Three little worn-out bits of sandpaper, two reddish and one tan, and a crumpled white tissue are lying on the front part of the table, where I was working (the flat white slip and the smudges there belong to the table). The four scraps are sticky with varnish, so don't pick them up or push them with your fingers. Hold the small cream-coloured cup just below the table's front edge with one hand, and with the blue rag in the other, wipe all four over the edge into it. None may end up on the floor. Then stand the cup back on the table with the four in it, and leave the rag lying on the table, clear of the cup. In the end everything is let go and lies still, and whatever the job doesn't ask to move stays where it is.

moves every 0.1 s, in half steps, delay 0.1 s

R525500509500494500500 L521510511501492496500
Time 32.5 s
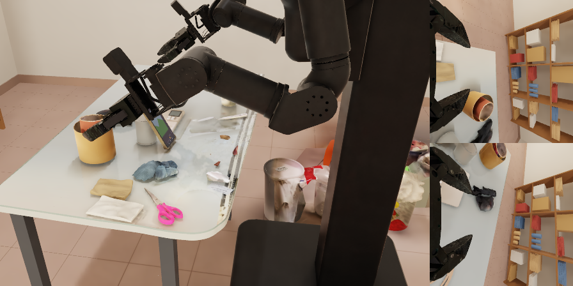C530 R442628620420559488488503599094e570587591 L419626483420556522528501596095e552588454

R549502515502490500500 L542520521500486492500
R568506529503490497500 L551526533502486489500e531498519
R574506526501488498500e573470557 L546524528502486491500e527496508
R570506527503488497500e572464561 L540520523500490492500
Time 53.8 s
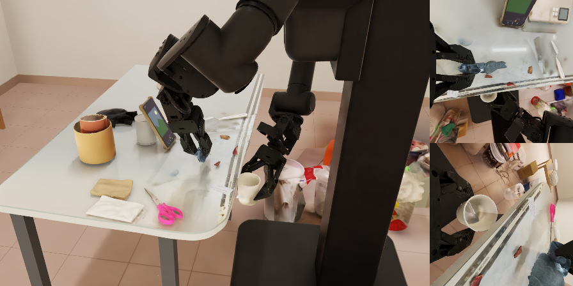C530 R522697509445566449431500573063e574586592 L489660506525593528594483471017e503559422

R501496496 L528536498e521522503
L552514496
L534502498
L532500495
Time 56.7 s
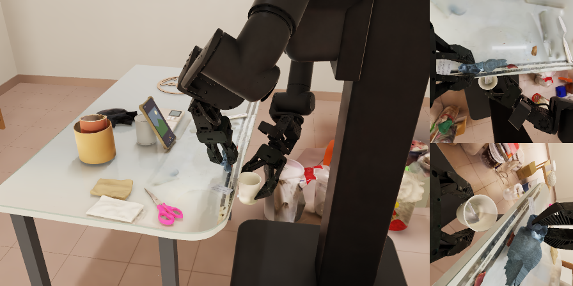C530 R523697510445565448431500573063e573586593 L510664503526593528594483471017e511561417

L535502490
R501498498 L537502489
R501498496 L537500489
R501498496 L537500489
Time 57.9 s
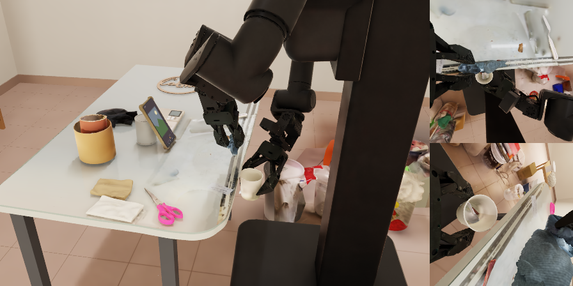C530 R525697516445565447431500572063e574585598 L511655515527592527594481471017e507565424

R504500524 L461498544
R505500530 L465518537501496504490
R505500538 L467534536
R504504536 L477526532
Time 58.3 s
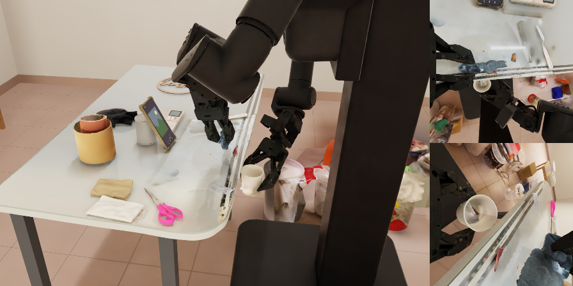C530 R526696522445565447431500572063e575584601 L505658523526593527594482472017e504569432

R506502534 L491526512
R505500532 L499530502
R506502534 L504530499
R500502518 L508516498
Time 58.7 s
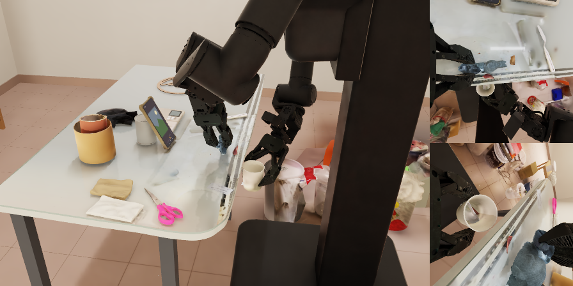C530 R527697527445565447431500572063e575582605 L506664524526593527594482472017e505571436

R500500508 L510504500
R499500504 L512500499
R499502504 L509500496
R497502503 L507500494
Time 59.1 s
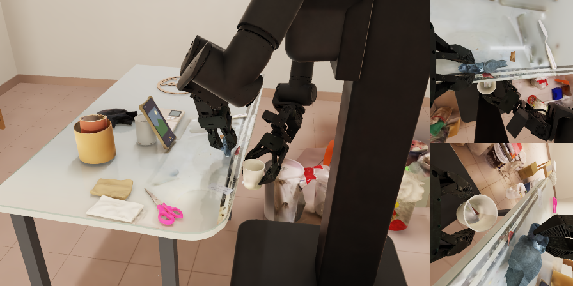C530 R527696528445565447431500572063e575582605 L509664524526593528594482472017e506572435

R497502503 L507500496
L505500497
hold
L493500497
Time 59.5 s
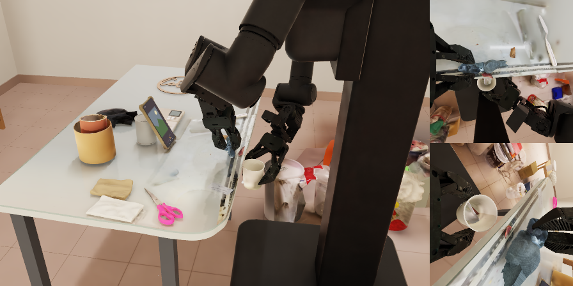C530 R527697528445565448431500572063e575582605 L512664524526592528594482472017e507572435

L491500498
L491500498
L494500499
L494500501
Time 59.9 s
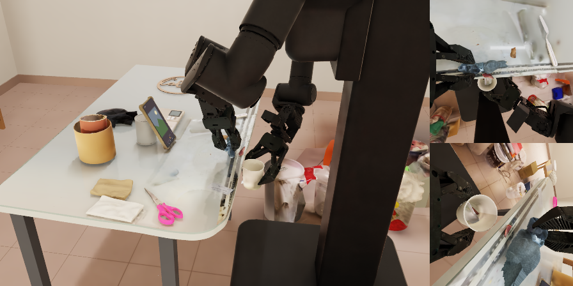C530 R527697528445565448431500572063e575582605 L511664524525593528594482472017e507572434

L496500501
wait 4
L512500497
L526500496
L537500493
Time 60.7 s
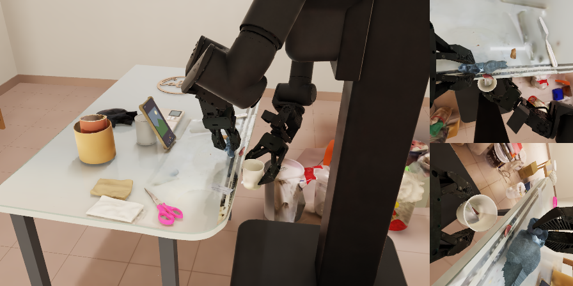C530 R527697528445565448431500572063e575582605 L512664524524593528595484473017e508572434

L541500492
L541500492
L543500492
L543500492
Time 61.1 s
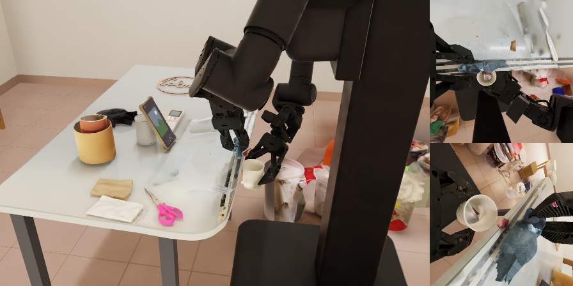C530 R527697528445565448431500572063e575582605 L519664522524593528595484473017e511573432

L543498492
L520470499
L501442504
L490452509
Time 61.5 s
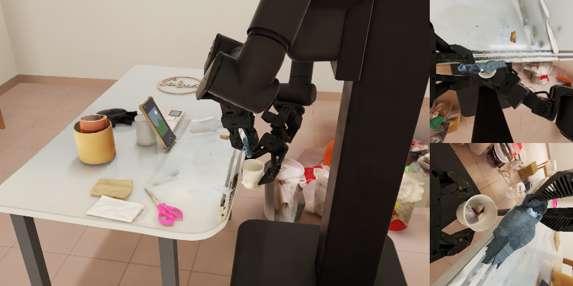C530 R527697528445565448431500572063e575582606 L523659521525593527595482473017e512574432

R503498514 L473474525
R506498527 L460484538
R509500537 L441482555
R507500523 L465490533
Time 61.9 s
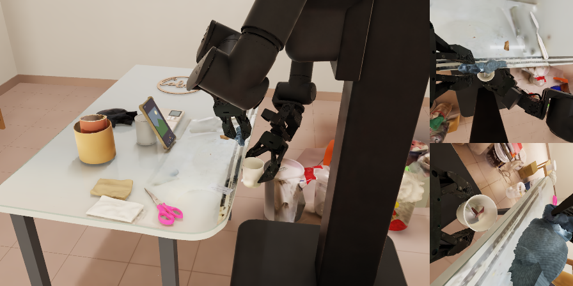C530 R527696532445565447431500572063e576581607 L516655528525593527595482472017e507573437

R507502523 L467496532
R509500529 L461500542
R511502538 L445496556
R511502528 L463496535
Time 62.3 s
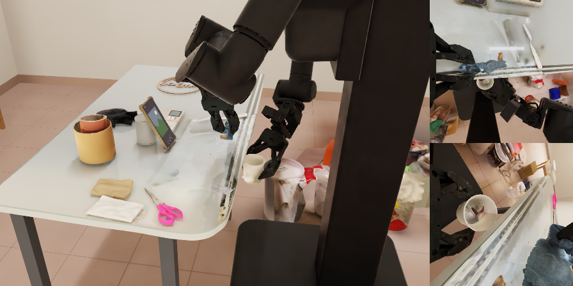C530 R528696537445565447431500572063e576580609 L507655536525593527595483473017e502573444

R510502526 L465498535
R511500530 L459500545
R512502540 L447498555
R508502527 L465498535
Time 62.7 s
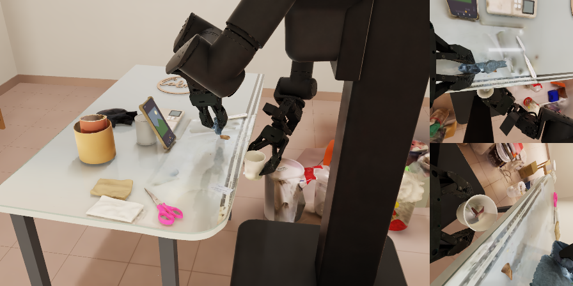C530 R530696543445565447431500572063e577579612 L499655544525593528595483473017e498573452

R510502533 L475520526
R512498542501500498490 L480542527
R511502538 L497548515
R505500513 L516544500
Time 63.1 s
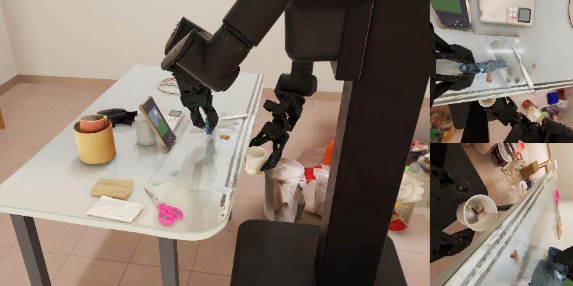C530 R531696550446566449431500572063e577577614 L494661548524593528595484473017e497573458

R503498497 L544528494
R503498497 L558510493
R503498497 L544500496
R503498497 L539502493
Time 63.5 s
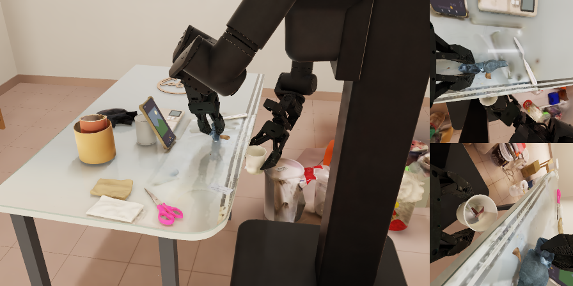C530 R531696550446566448431500572063e577577615 L502664547525593528595483473017e501576457

L537500493
L541500492
L528500496
L523502495
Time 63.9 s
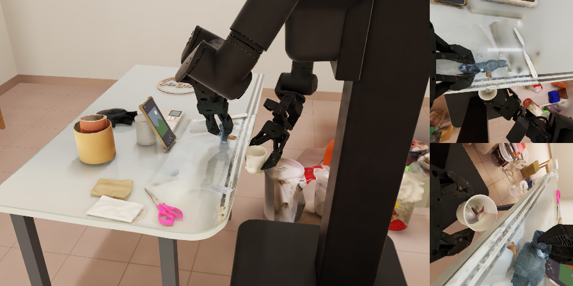C530 R531696549446566448431500572063e577577615 L507664546525593528595483473017e503577456

L521502495
L523500495
L522500497
L522502497
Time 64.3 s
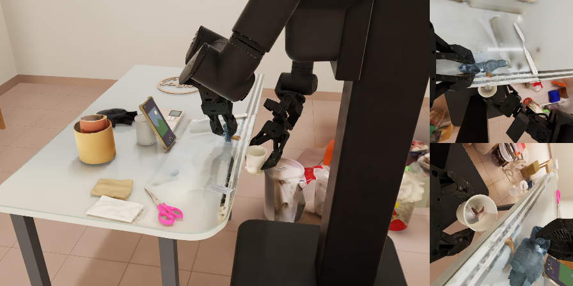C530 R531696549446566448431500572063e577577615 L510664546524593528595483473017e504578455

L521502495
L519500495
L514500497
L510500498
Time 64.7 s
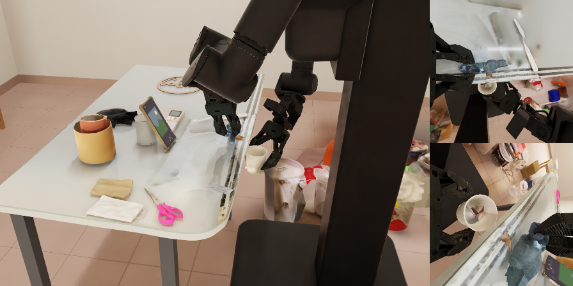C530 R531696549446566448431500572063e577577615 L513664545525593528595483473017e505579455

L506502499
L506502499
L506500499
L506500499
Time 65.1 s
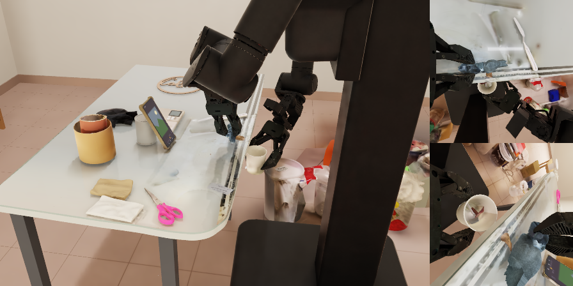C530 R531696549446566448431500572063e577577615 L513664545525593528595483473017e506579455

L504500499
hold
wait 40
R502502508 L514500497
R504502516 L525500494
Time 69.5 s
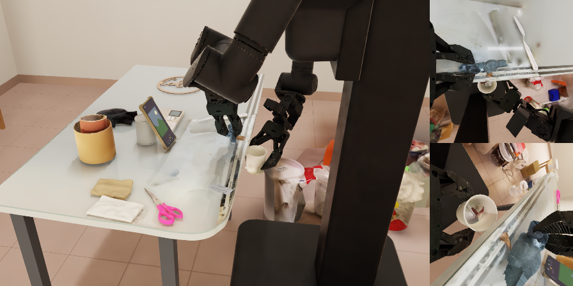C530 R531696549446566448431500572063e577577615 L514664545525593528595483473017e506579454

R506504515 L534502494
R502504508 L534502494
L536502494
L536500494
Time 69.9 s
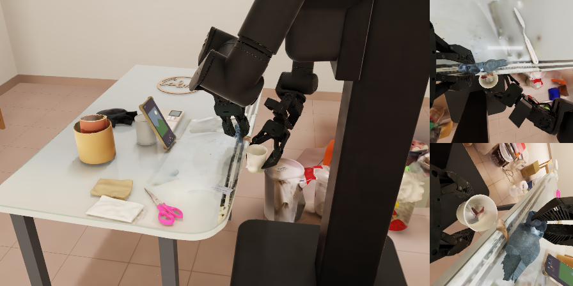C530 R532696551446566448431500572063e578577615 L521664544525593528595483473017e509580453

L536500494
L533502492
L527488494
L519476495
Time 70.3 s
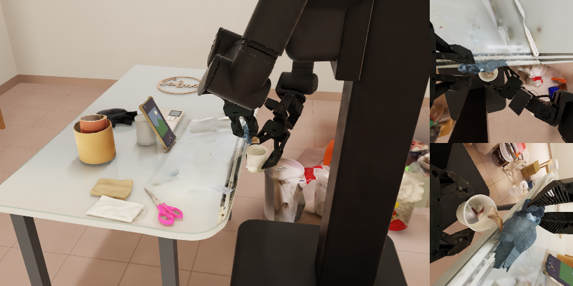C530 R532696551446566448431500572063e578577615 L527664542525593527595482473017e512582452

L507480503
L497482503
L492480502
L491478504
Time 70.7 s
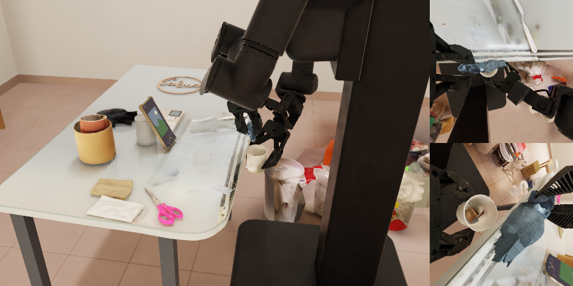C530 R532696551446566448431500572063e578577615 L528660542525593527594482472017e512582452

L491480504
L491482504
L491484506
L493484506
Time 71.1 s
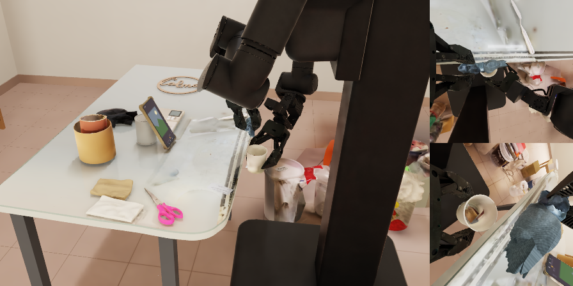C530 R532696551446566448431500572063e578577615 L527657542525593527595482473017e511581452

L495484505
L496488507
L497494507
L497496505
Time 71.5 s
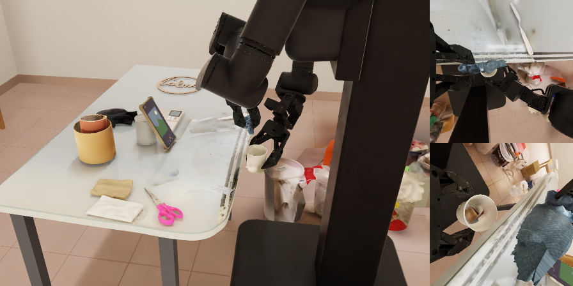C530 R532696551446566448431500572063e578577615 L527655542525593527595482473017e510581452

L497496505
L497498505
L497498505
L499498504
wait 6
R529496501499500502490 L481500482
R556492501 L463500465
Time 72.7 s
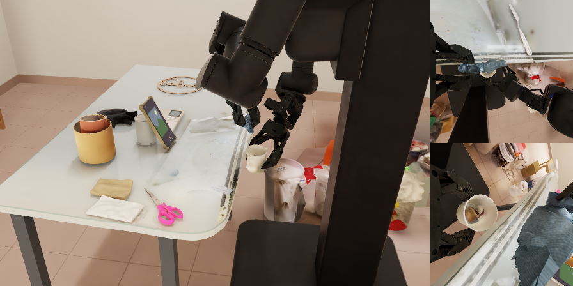C530 R532695551444565448431499573063e578576617 L526654542526592528594482472017e510580451

R557470505 L451502456500496502490
R534442506 L454500460
R516428515 L460500460
R516428515 L460500462498498500490
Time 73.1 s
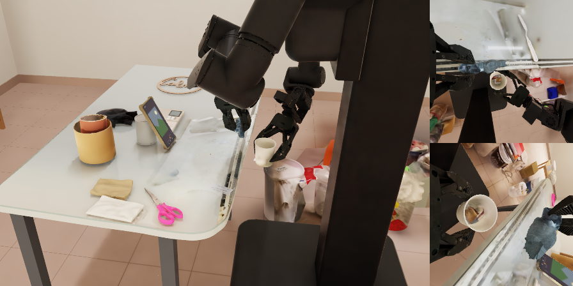C530 R539687553445565448431500573063e582570623 L517655534525593529595483473017e507576443

R513426513 L461500464
R511424512 L461500464500496500490
R510450508e512460532 L471500474
R504450507e509460531 L472502470
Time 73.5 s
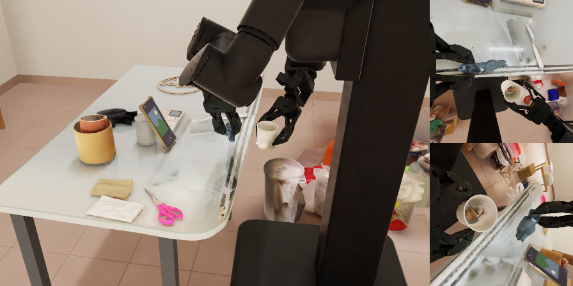C530 R540674555445565448431500572063e582559634 L510654528524593529595483476017e505572436

R496438511 L468500467
R491428514 L455502457
R467452516 L455500457498496500490
R442476516 L455502455
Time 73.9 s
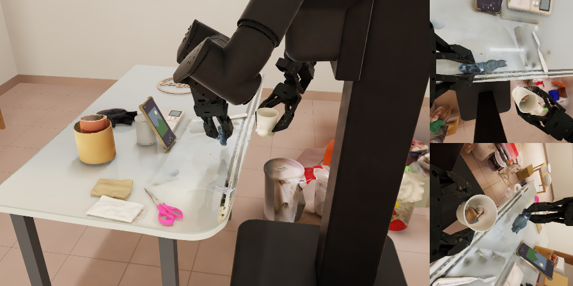C530 R538663557446566448431501572063e582552640 L503654521524592529595482476017e505568431

R433488514 L458502461
R432492510 L458502461500496502490
R430496508 L455500457
R432496510 L459502458
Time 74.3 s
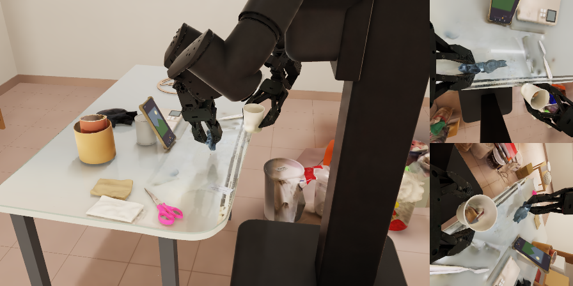C530 R525662560446566448431501572063e578550642 L495654514523592530596483477017e504563425

R430496510 L460502460498496500490
R428498509 L457502459
R430496506 L459502458
R442504505e496516491 L465510465
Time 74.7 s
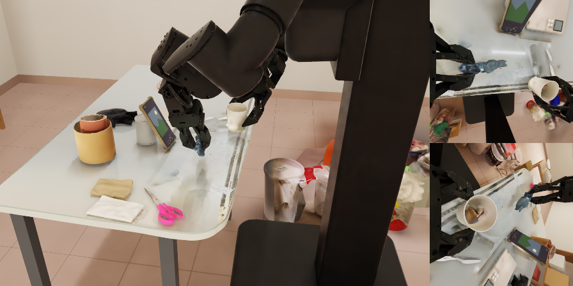C530 R511662562446566448431500572063e575552642 L487654507523593530596483479017e504560421

R454512507e499520488 L473518471500496500490
R464514506 L477518472
R482508502 L490512482
R488510501 L498516490
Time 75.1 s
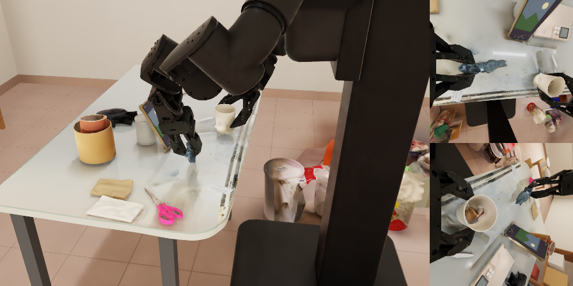C530 R504664563445565448431500572063e574555640 L482657503522592531597484480017e504558420

R496516501 L501520496
R496516501 L501522496
R496510499 L501514498
R498504499 L501514498
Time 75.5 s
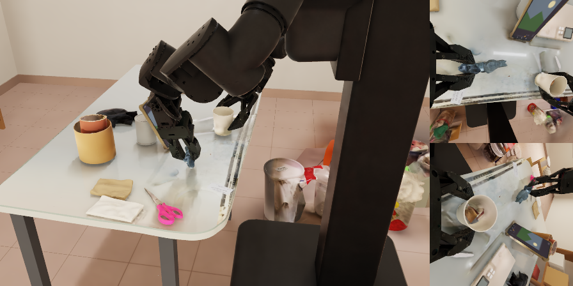C530 R503667563445565448431500573063e574557639 L482660502522592531597483480017e505559420

L502516500
L506518499
L503518497
L503512497
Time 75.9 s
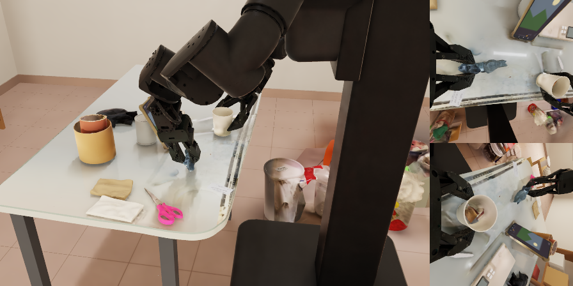C530 R503667563445565448431500572063e573557639 L482663502522592531597483480017e505560421

L503506497
L504504499
L504504499
hold
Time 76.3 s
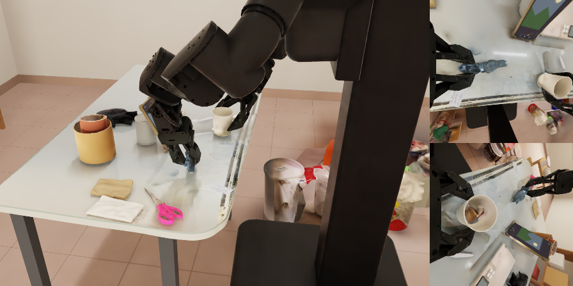C530 R503667563445565448431500572063e573557639 L482664502522592531597483480017e505560421

hold
hold
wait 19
R500500500500500500532 L500500500500500500540
R500500500500500500532 L500500500500500500540
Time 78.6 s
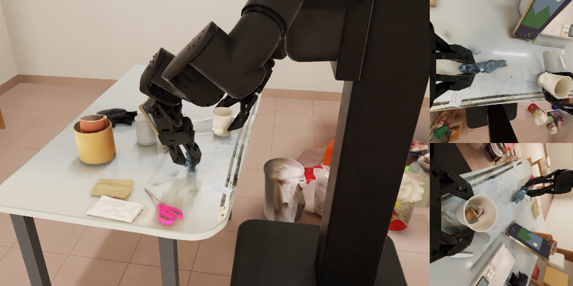C530 R503667563445565448431500572067e573557639 L482664502522593531597483480022e505560421

R500500500500500500527 L500500500500500500540
R500500500500500500513 L500500500500500500534
L500500500500500500522
L500500500500500500513
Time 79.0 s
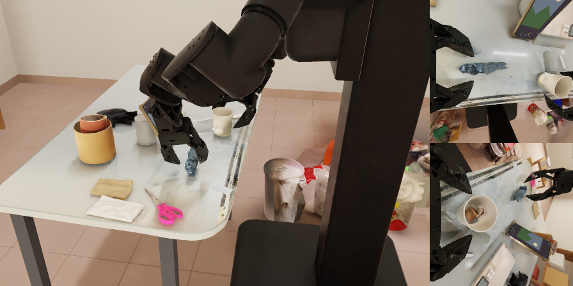C530 R503667563445565448431500572095e573557639 L482664502522593531597483480070e505560421

L500500500500500500505
hold
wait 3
R511482510 L495478497
R521466520 L491456496
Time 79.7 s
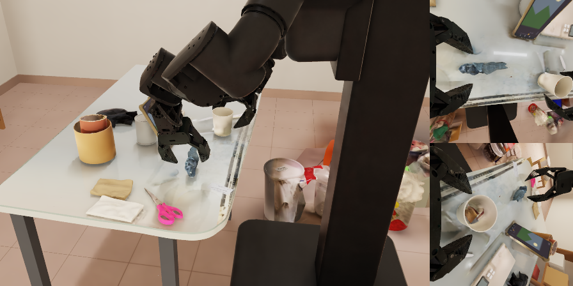C530 R504666563445565448431500572095e574554640 L483663502523592531596483480074e505559420

R532450530 L487434489
R536442533 L488426482
R539436536 L491418469
R542434537 L493412461
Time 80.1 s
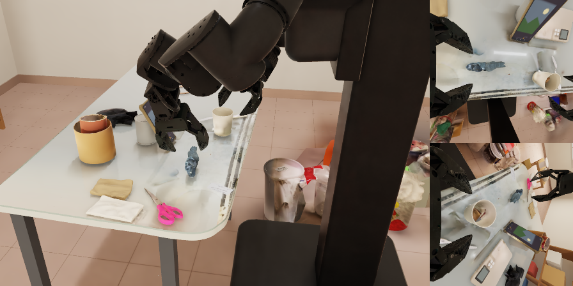C530 R510654569445565448431500573095e574543646 L482649498523592531596482480074e505553415

R536442533 L493422463
R533452527 L493434469
R520474514 L496464482
R511492504 L494486493
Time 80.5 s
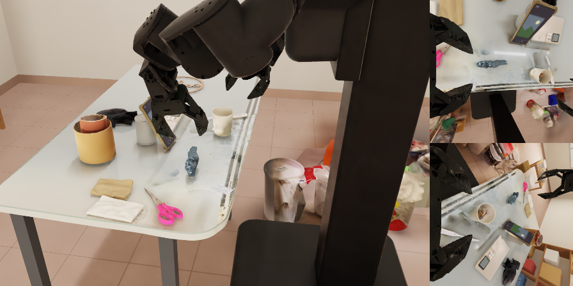C530 R515645575445565448431500572095e573532651 L480637492522593531597483480074e507546409

R503498497
hold
hold
hold
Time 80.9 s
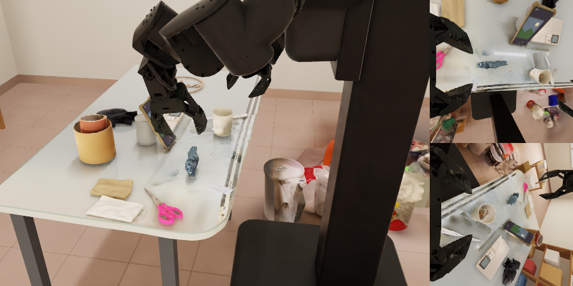C530 R515645575445565448431500572095e573531651 L481636493522592531597483480074e507545409

hold
hold
hold
hold
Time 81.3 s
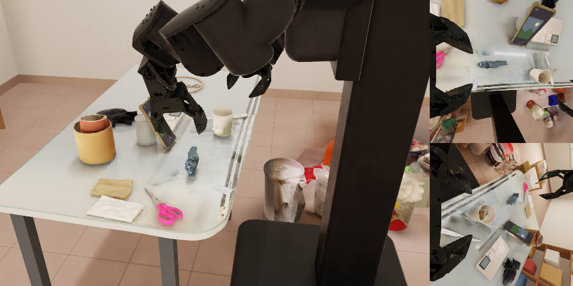C530 R516644574445565448431500572095e573531651 L481636492522593531597483480074e507545408

hold
hold
hold
hold
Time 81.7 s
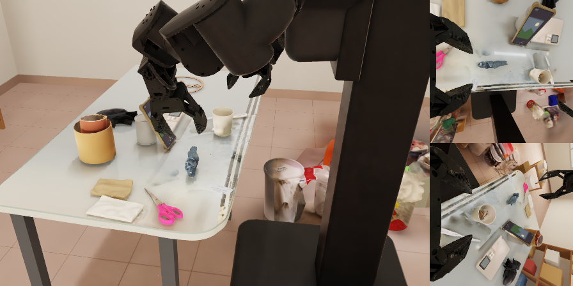C530 R516644574445565448431500572095e573531651 L481636492522593531597483480074e507545408

hold
hold
hold
hold
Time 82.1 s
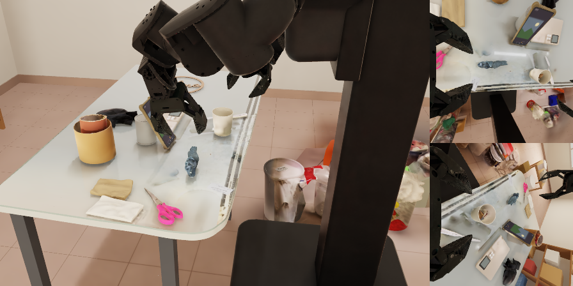C530 R516644574445565448431500572095e573531651 L481636492522593531597483480074e507545408

done
